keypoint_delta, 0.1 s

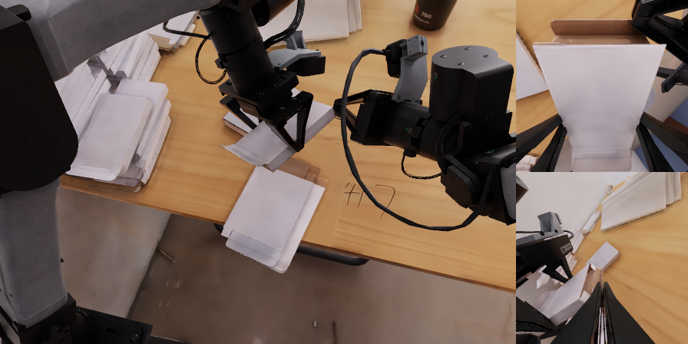R 82 439 333, -61 42 67, 74 60 31, 5. L -17 444 296, 27 90 -34, 62 -43 -66, 87. Camera 558, -9 88 46, 100 10 0

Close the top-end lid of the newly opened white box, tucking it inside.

R503506500502501501495496498 L500500500497502503503498497
